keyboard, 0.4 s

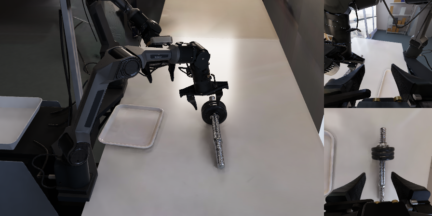R 154 714 1161, 21 95 22, 98 -21 -2, 69. L -3 626 1189, 17 39 -90, -98 -1 -19, 69. Camera 841, 0 53 85, 100 0 0

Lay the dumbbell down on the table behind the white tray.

R> f1 w1
